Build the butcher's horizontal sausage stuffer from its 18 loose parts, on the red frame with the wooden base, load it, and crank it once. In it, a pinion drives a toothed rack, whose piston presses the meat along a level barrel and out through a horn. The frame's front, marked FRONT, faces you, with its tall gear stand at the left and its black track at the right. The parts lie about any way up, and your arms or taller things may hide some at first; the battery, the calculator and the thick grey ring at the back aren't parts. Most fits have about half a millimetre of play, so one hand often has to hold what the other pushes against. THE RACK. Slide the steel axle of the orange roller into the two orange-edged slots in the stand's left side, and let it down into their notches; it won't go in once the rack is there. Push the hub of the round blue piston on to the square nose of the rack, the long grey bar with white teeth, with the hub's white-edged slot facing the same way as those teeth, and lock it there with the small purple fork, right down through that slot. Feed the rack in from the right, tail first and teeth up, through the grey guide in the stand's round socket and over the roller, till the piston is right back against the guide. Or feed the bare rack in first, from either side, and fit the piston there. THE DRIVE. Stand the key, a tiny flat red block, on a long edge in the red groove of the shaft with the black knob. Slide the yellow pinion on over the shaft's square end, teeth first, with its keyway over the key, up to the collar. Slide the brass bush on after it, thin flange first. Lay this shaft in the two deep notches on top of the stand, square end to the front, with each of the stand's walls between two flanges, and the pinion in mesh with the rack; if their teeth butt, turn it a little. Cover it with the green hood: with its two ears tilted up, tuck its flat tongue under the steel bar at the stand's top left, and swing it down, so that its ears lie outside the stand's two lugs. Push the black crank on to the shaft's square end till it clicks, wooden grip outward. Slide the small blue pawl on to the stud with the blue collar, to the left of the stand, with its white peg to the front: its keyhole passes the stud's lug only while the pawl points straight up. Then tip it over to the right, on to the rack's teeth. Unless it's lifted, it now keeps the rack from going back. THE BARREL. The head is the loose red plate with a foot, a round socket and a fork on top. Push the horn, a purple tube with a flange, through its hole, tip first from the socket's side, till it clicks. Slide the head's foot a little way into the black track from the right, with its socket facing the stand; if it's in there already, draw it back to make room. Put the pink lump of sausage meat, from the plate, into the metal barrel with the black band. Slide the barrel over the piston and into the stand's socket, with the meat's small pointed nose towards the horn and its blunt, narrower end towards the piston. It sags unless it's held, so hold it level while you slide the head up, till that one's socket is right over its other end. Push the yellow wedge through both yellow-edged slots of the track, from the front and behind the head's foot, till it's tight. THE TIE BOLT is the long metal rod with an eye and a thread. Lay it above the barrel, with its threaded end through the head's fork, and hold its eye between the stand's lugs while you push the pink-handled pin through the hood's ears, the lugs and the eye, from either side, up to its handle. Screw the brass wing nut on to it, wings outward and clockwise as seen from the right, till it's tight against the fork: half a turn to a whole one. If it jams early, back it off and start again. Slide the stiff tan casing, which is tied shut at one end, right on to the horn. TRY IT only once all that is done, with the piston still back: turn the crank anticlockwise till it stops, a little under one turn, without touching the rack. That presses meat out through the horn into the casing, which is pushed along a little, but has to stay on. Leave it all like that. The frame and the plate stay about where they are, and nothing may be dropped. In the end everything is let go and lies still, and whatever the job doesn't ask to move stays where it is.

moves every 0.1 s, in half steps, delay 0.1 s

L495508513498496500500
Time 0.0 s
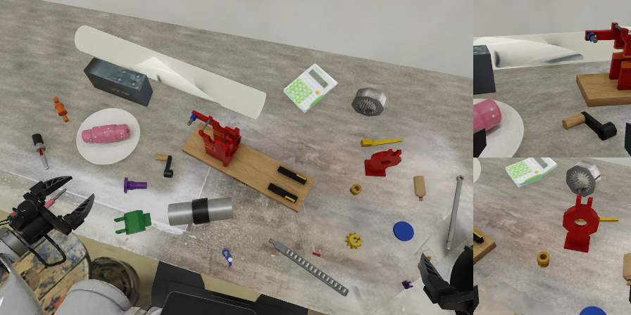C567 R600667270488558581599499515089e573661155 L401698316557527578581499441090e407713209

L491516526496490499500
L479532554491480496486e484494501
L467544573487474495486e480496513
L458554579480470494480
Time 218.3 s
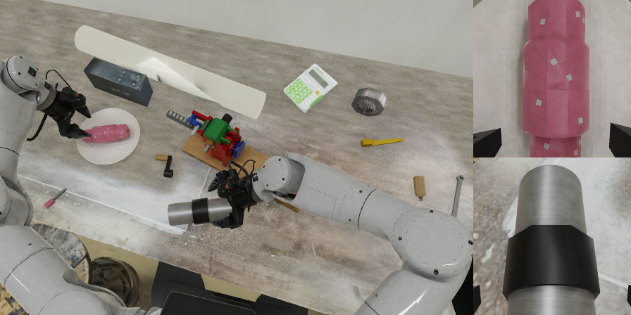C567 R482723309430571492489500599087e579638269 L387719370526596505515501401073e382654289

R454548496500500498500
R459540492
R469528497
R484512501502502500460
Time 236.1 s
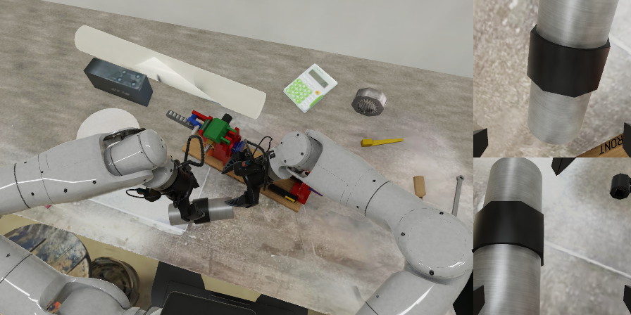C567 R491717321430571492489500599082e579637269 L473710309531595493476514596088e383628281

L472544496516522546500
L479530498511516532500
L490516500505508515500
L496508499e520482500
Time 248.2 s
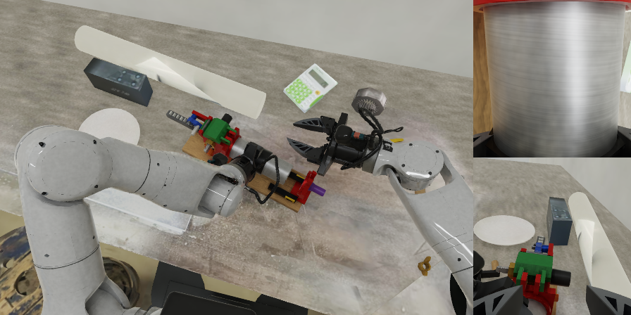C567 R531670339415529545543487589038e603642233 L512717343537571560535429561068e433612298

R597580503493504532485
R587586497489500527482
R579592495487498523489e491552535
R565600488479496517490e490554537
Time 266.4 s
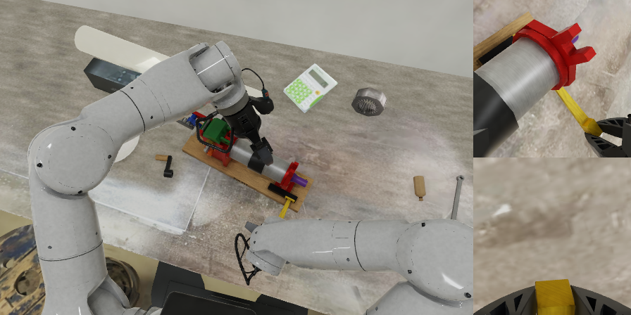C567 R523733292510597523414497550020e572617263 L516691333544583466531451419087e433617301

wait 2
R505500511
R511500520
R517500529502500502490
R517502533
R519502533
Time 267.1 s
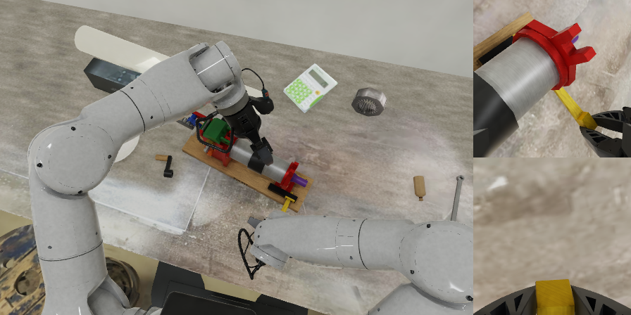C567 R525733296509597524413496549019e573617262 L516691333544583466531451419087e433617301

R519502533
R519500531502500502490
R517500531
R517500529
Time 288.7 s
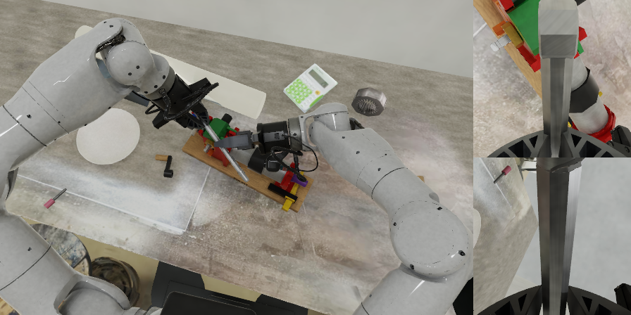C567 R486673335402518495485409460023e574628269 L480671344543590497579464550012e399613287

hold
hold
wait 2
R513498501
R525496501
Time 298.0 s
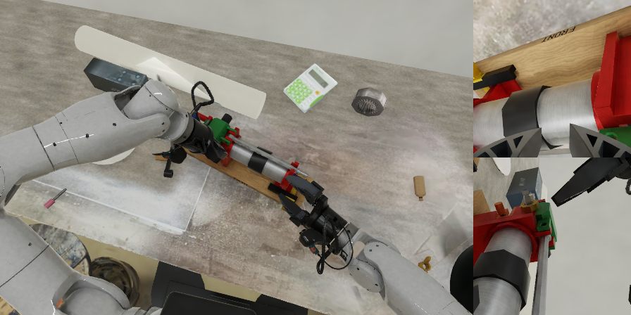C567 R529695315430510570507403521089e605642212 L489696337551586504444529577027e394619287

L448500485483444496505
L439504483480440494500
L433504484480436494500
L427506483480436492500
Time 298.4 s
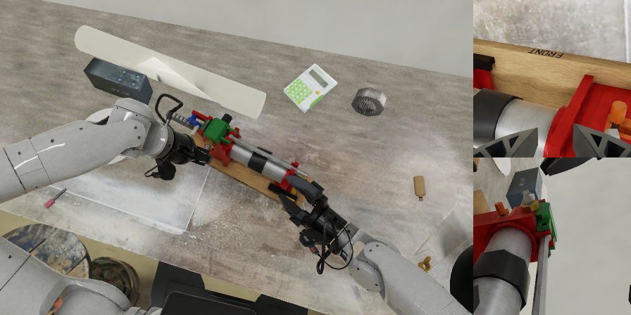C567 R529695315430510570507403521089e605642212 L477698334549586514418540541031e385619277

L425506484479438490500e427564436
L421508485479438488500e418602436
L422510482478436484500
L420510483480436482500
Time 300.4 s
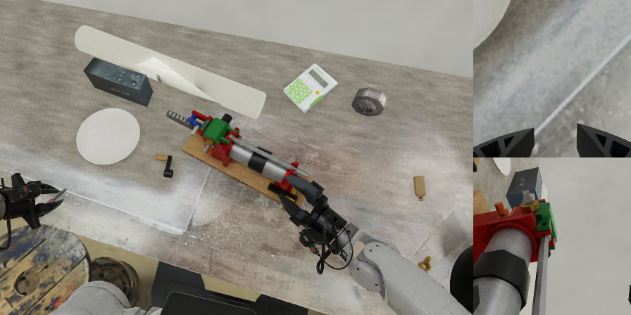C567 R529695315430510570507403521089e605642212 L375721316535585539546520413035e371678216

L400520473482458481500e484452503
L424512480487470487500e484444501
L442514478489480494500
L474506491495490497500
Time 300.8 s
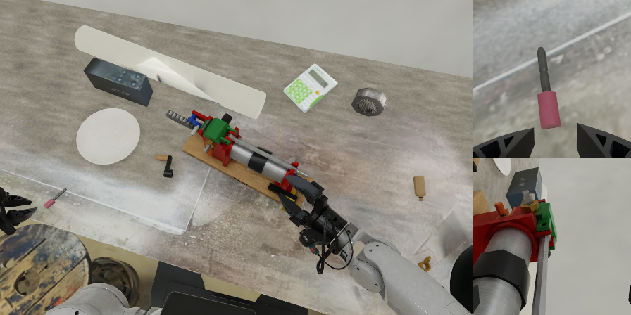C567 R529695315430510570507403521089e605642212 L354726310535586537571501430035e368670216

L492500500e496486501
Le496486501
hold
hold
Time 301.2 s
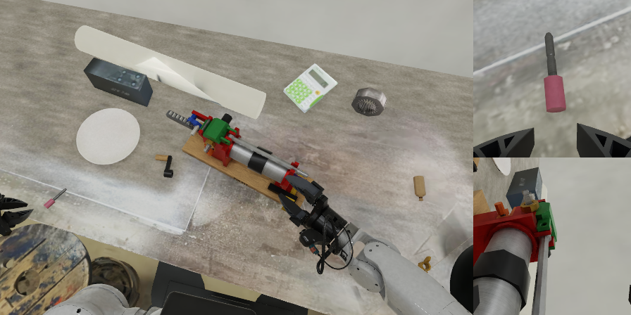C567 R529695315430510570507403521089e605642212 L352727309535586537573499432035e368668216

L498498502
L498498502
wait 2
L506512507500496502500
L513524512500492502500
L526544517498490500500
L532556524498488500500e500498500
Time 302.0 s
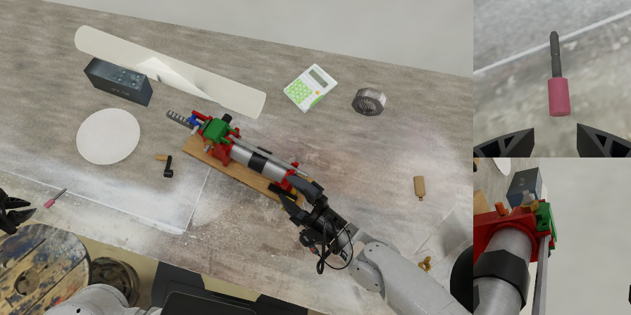C567 R529695315430510570507403521089e605642212 L353730311532587538576501435035e368669216

L529548522500494500500e497494505
L519540510
L510522506500500498466
L505506503500500498466
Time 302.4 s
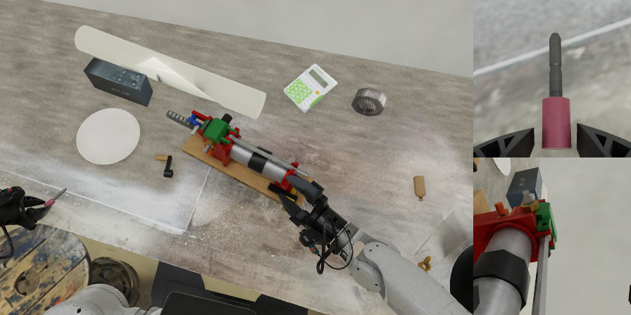C567 R529695315430510570507403521089e605642212 L358739314530587539579501438028e368669217

L500500502500500500480
L500500502500500500486
L500500502500500500486
L500500502500500500486
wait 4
R499500504490502500500 L500484500
R500500508480504502500 L500470500
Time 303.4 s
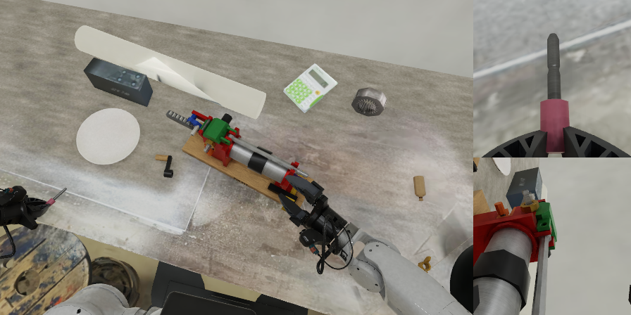C567 R529695315430510570507403521089e605642212 L358739315530587539579500438016e368669217

R496496509470504504488 L500462500
R494496511462504504488 L500464498
R492492510460504505485 L499478496
R492492510460506507491 L501494496
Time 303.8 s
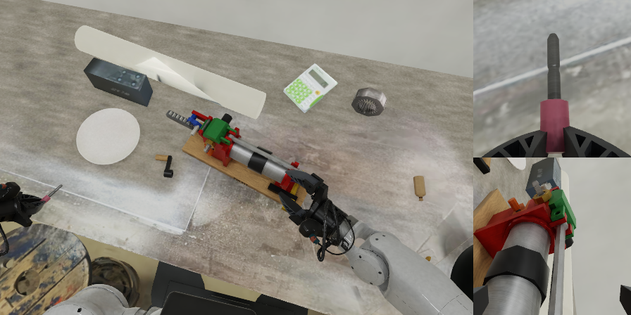C567 R529696317432523570513410542078e603634214 L358732315530587539579500438016e368668217

R492492508460506507486
R493492508462506506490
R496490511460510507485e483466516 Le498486498
R497492513459512507489e484470520 Le498486498
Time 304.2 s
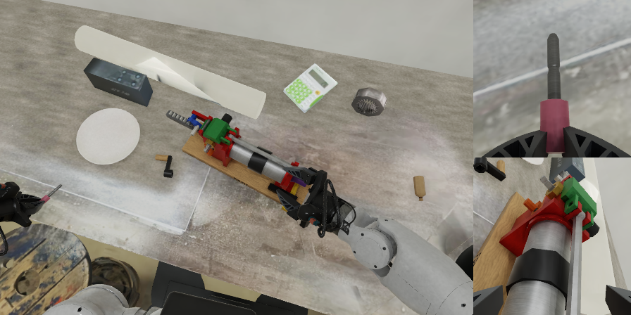C567 R527695319434542563522431569059e599623219 L358732315530587539579500438016e368667216

R494490518459512507484
R496496519457512507489
R496496528455514508490
R495498534452516506495
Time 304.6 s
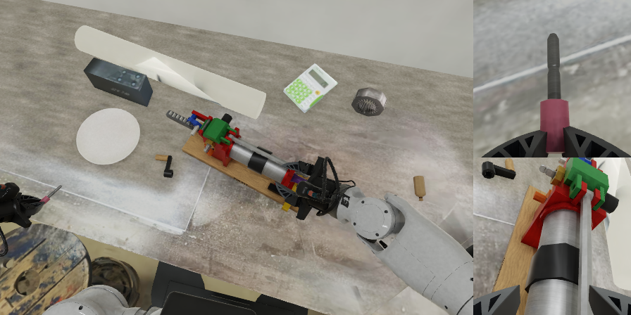C567 R527694322437557553534459585040e594617225 L358732315530587539579500438016e367666216

R494500546450518507500
R494504557450518507500e465492585
R497506552464514504500e473504571
R495502544478510503500
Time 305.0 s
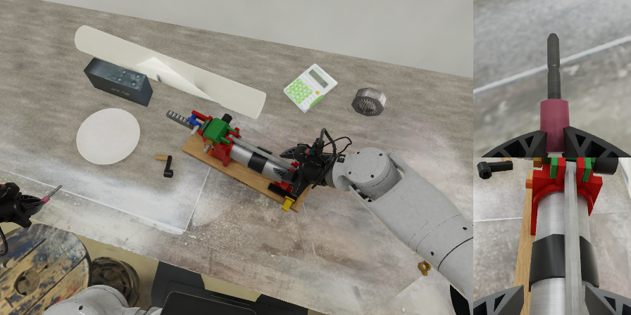C567 R526695329439569539546491588037e588613238 L358732315530587539579500438016e367666216

R496502521488504501500
R498500509
hold
hold
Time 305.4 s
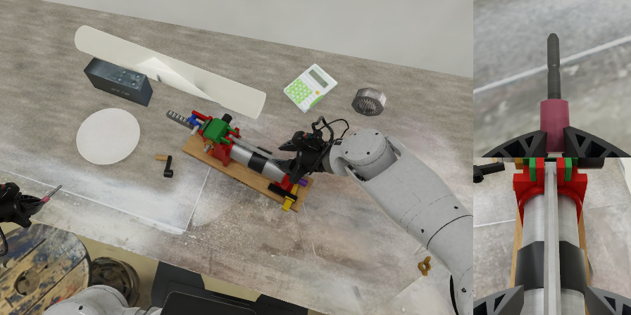C567 R525695335440572535550500587037e584613245 L358732315530587539579500438016e367666216

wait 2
R493512504
R484522510
R472534514
R465540520
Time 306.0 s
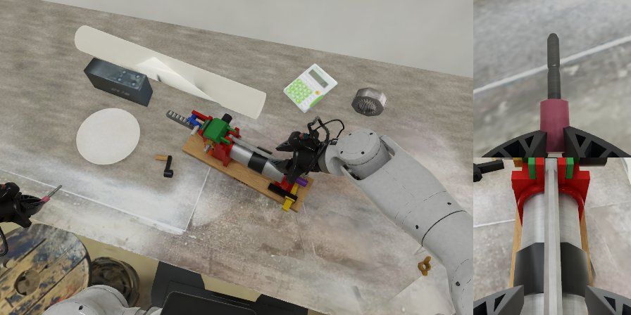C567 R524697336440572534550501587037e584613247 L358732315530587539579500438016e367666216

R468536515
R474528512
R486514509502500500463
R495504503502500500463
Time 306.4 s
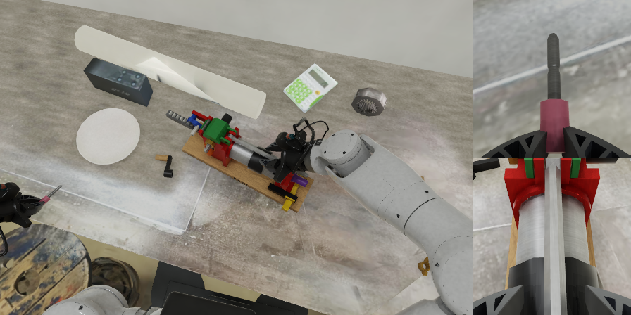C567 R518705339440572534550500587030e581616254 L358732315530587539579500438016e367666216

R500498502500500500478
R500498500500500500489
R500498500500500500489
R500498500502500500489
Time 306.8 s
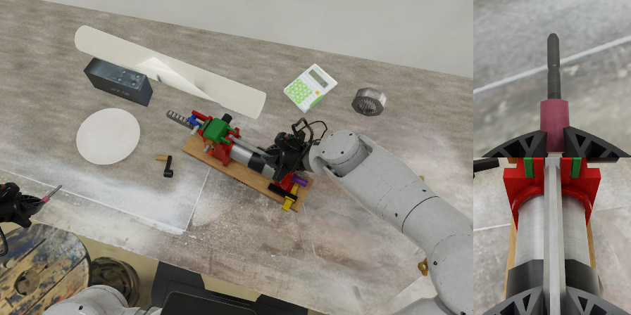C567 R517705339440572534550500587012e580616255 L358732315530587539579500438016e367666216

hold
hold
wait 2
R500500500501500504490 L510486498498502498490
L522472497496502499490
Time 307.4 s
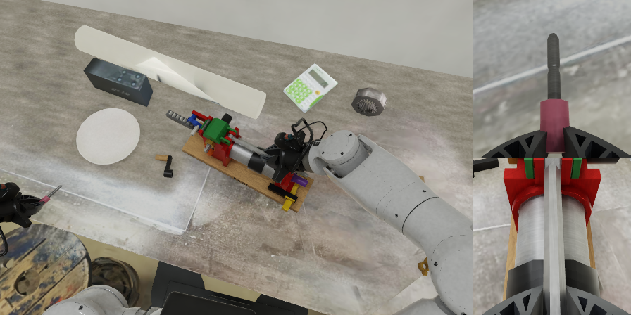C567 R517705339440572535550500587012e580616254 L358731315531587539579500438016e367665216

L548446494491506496490
L565428488489508494490
L580422493487510495490e493450508
L589424493486510493490e491442514
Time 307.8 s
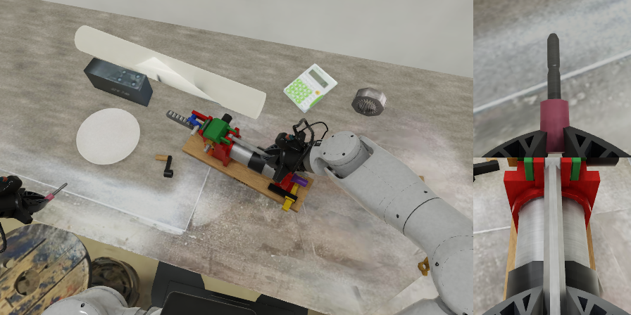C567 R517705339439571535550500587012e581616254 L369719314535588532576493436016e367662217

L596436491484510493490
L600440497485508495490
L608446505489506494490e492462530
L612452508490506494490e492460537
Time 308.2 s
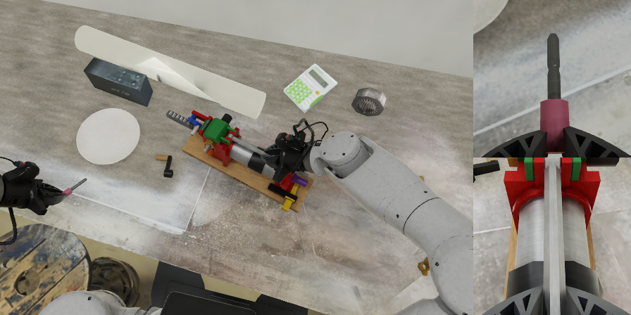C567 R517705339439571535550500587012e581616254 L389705313541589521572482433016e365653221

L605472504487504497490
L603478510491502498490
L599488511493500497490
L591502505489500498490
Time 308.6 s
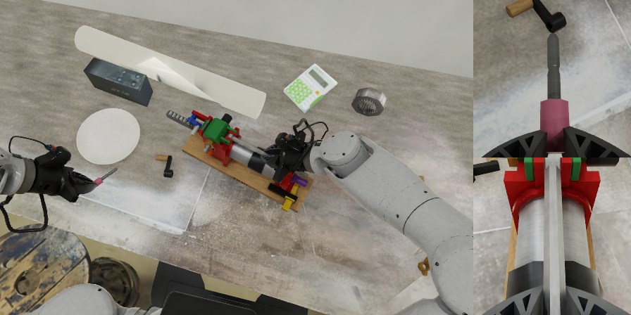C567 R517705339439571535550500587012e581616254 L412697317546587518571476433016e365642229

L596508508490498500490
L601508511492496500490e516440562
L609514511494496499490
L612518516496494499490
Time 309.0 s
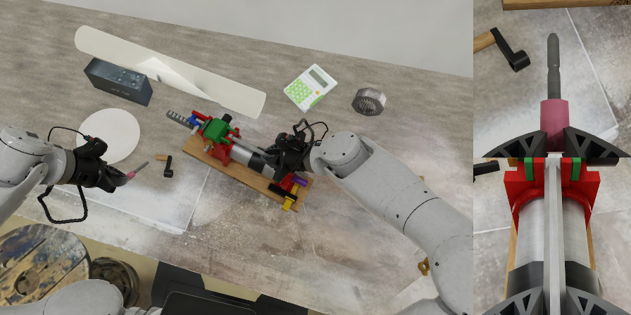C567 R517705339439571535550500587012e581616254 L430696320547587516572473436016e367630237

L619518519497494497490e507504590
L621520519499492496490e525478595
L614532516498488500490
L614536514498488502490
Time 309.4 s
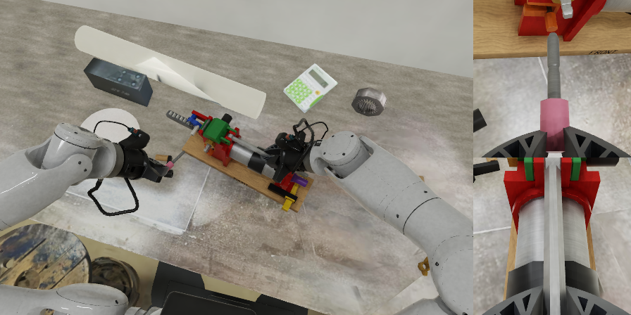C567 R517705339439571535550500587012e581616254 L457697327548585523577472443016e371627257

L607538513501488504490
L599538513505486503490
L571528507503490503490
L548522502501494504490
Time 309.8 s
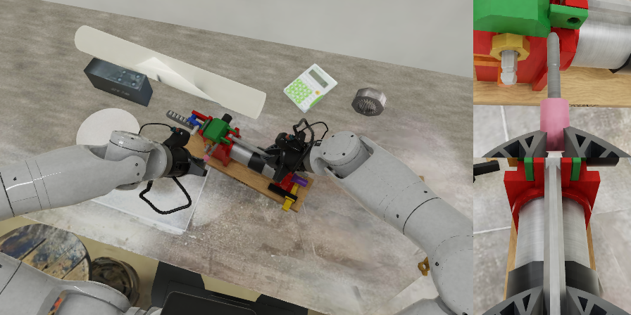C567 R517705339439571535550500587012e581616254 L478701332546583531583473451016e385613272

L524510505
L506506501
hold
hold
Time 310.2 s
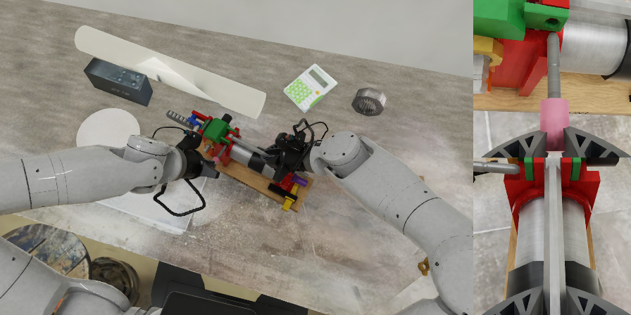C567 R517705339439571535550500587012e581616254 L483703332544584532584474453016e391611277

hold
L501500504504500499490
L501500504507500496490
L500504500509498494490
L500504500509498494490
hold
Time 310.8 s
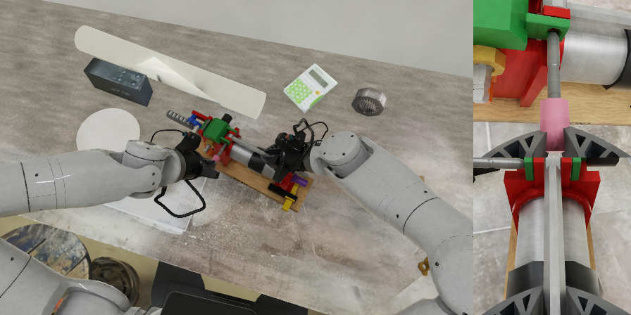C567 R517705339439571535550500587012e581616254 L483703333546580538584474452016e390612277

hold
hold
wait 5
L503500505
L506500511
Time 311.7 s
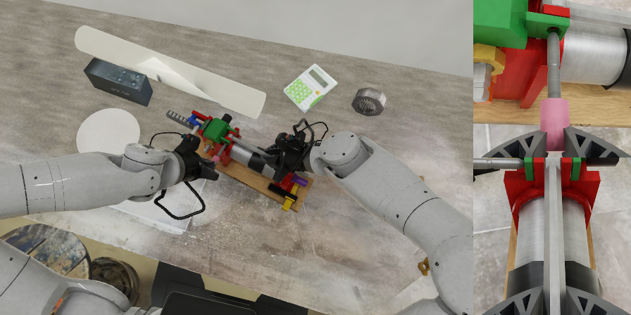C567 R517705339439571535550500587012e581616254 L483703333547579539584474452016e389612277

L509500512
L508500510
L508500507
L504502501
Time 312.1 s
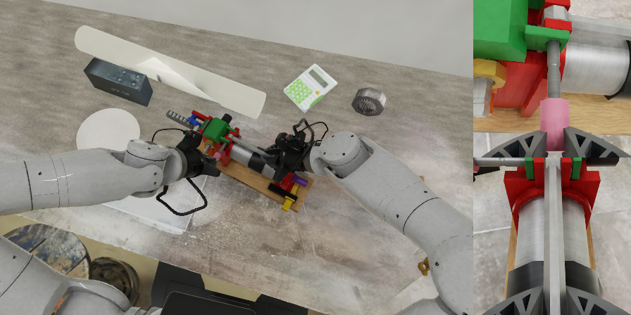C567 R517705339439571535550500587012e581616254 L484703335547579539584474452016e391612278

hold
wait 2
L505502505
L508500510
L509500514
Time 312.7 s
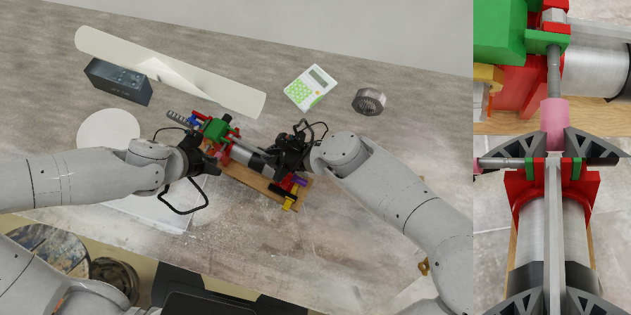C567 R517705339439571535550500587012e581616254 L485703336547579539584474452016e392612279

L509502514
L509502514
L507502515
L504500509
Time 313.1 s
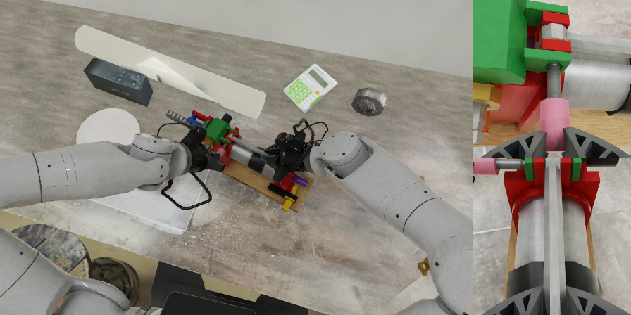C567 R517705339439571535550500587012e581616254 L486703339547579539584474452016e394611281

hold
hold
hold
L504500507
L507500515
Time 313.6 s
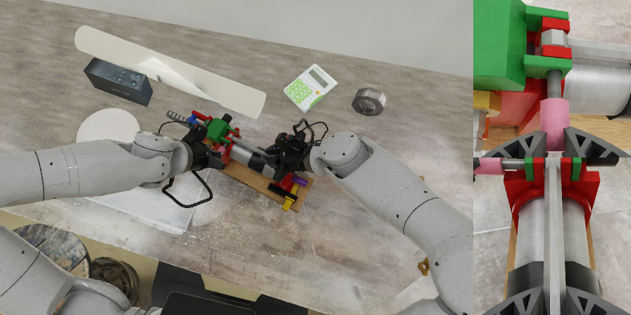C567 R517705339439571535550500587012e581616254 L487703340547579539584474452016e395611281

L510500518
L511500520
L511500520
L511500520
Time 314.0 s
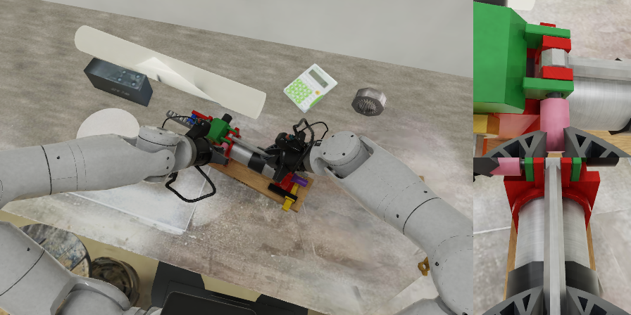C567 R517705339439571535550500587012e581616254 L489703343547580538584474452016e398611283

L507500513
L505498511
L505498511
L505498511
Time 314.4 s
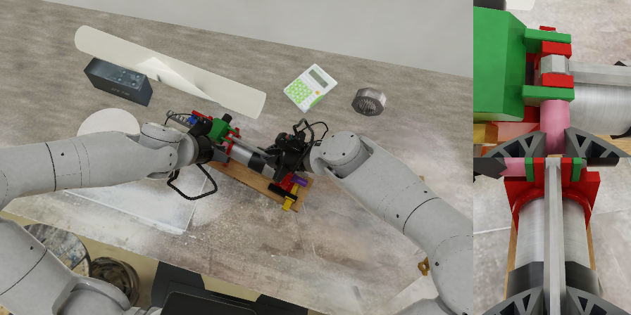C567 R517705339439571535550500587012e581616254 L490704344546580537584474451016e399611284

L504498509
L504496509
L504496509
L504496509
L504496509
L504496509
L504496509
L504496509
L502496510
R500500500500500502516 L502496510502498498516
R500500500500500502516 L504496509502498498516
R498498502502500502513 L501498504500498500513
R495492503
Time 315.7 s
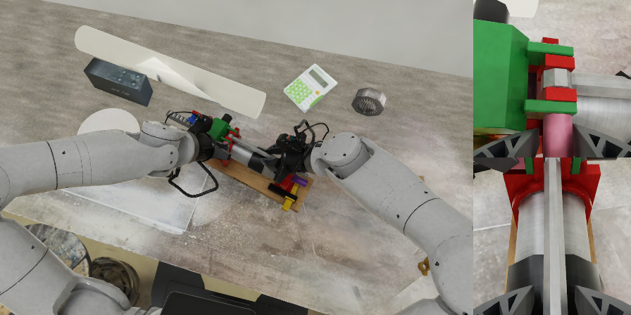C567 R518706339439571535550501587025e581617254 L490703346547579539584474452029e399611285

R497492505
R497492505
R497492505
R506480501 L492486492
R515468495 L484472485
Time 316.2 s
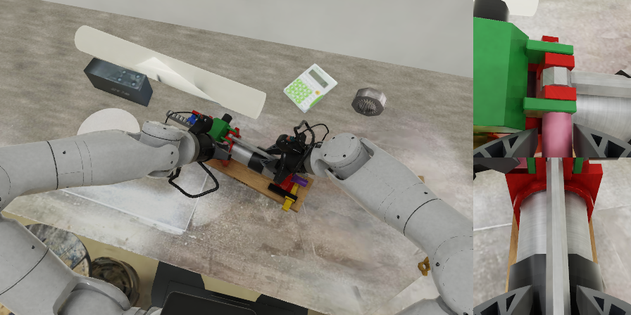C567 R518706338439571535550501587027e581617254 L490704345546580539584474452031e400611285

R532454489500502500500 L481462486
R543448482498506500500 L479462488
R565446478493518497500 L489476494
R583450468487528497500 L496490499
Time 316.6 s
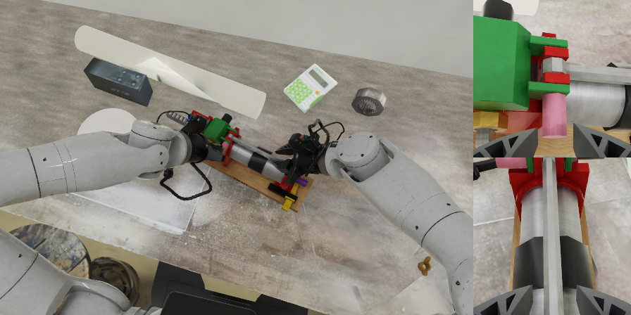C567 R526698334441573535553503584027e585614245 L486697342546580538584474452031e395610280

R593458465485532497500e535500419
R599470464485532495500e536512422
R598478462487530497505 Le492510502
R598484460487530497505 Le490510502
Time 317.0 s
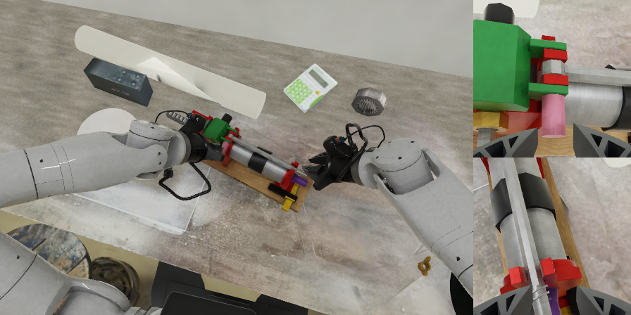C567 R546693326453580537571510569028e591613231 L486696342546580539584474452031e394610279

R599496458485532495500
R599502456485532495500
R598508454485532495500e512514452
R598510454484532493500
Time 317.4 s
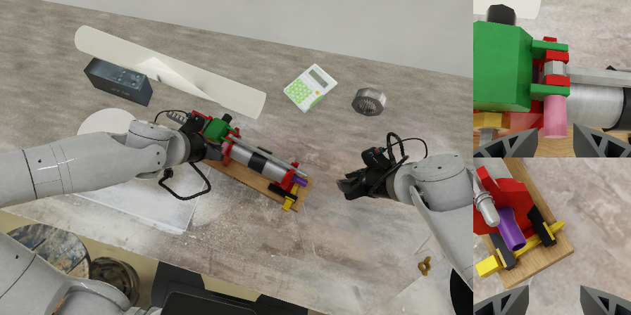C567 R567694316464587535586515549031e594615219 L486696342546580539584474453031e393611279

R596514452484532493500
R596518450484532493500
R593526447484532493504e482476483
R590528445484532493500e476466493
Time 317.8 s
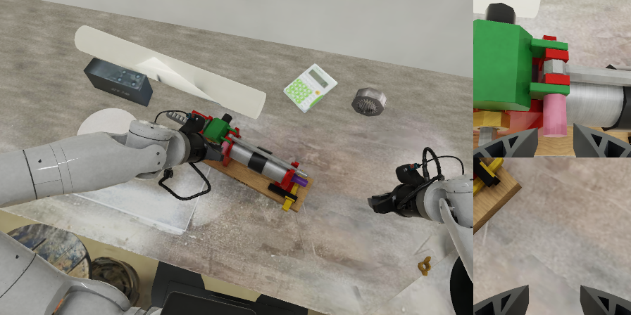C567 R586699304476593529595517526032e594616212 L486696342546580539584474452031e393611279

R591530439482534492500
R587534438482534492500
R581538437482534492500e482476510
R578540436482534492500e478472521
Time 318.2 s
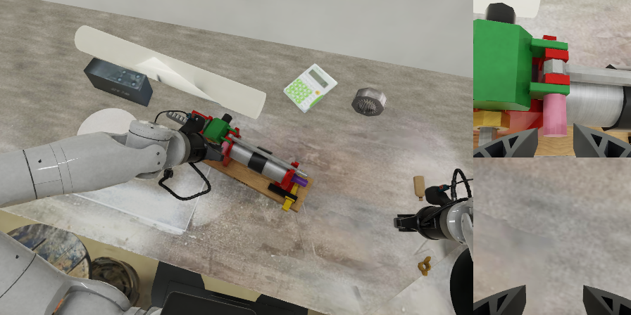C567 R604707290486597520599514500035e591612211 L486697342546580538584474452031e393611279

R578544428481536490500
R572548427481536490500
R560548430482534492500e488486539 Le493508504
R553548435484532493500e486484550 Le493510504
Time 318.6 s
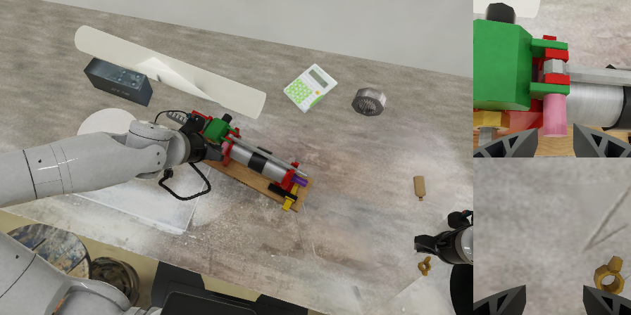C567 R618717275495600508596507473035e589609214 L486696342546580539584474452031e393611279

R542534450486524491500
R528522467490516494500
R514508491497506497500
R507500503e493494514
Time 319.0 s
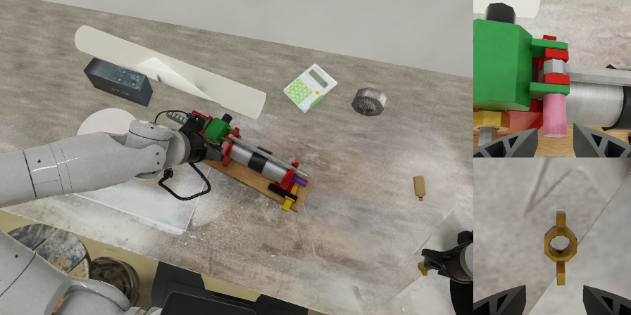C567 R624724266499600499591501459035e588608221 L486697342546580538584474452031e392612279

R502498510e492494512
R504496507
R504496507
R504496509
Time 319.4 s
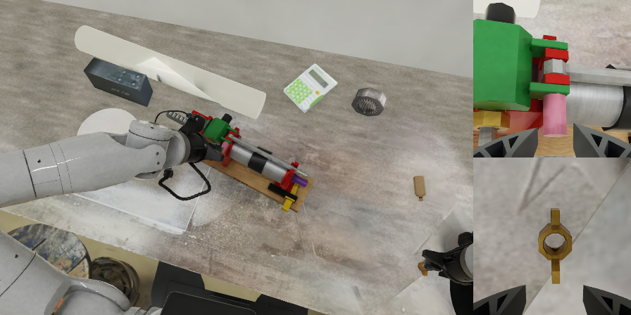C567 R625724265500600498591500458035e587607223 L486697342546580538584474452031e392612279

R502496510
R502496510
R502496510
R502496510
R502496510
R502496510
R502498508
R501498506
R503498503
hold
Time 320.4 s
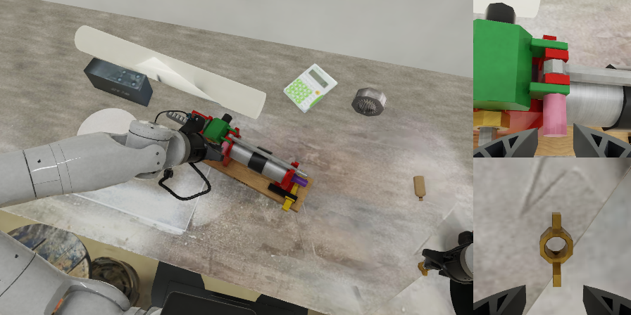C567 R625724266500600499591500458035e587607223 L486697342546580538584474452031e392612279

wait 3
R500514500
R500530500
R499554496500498502500
R501568496
R499560494e517526523
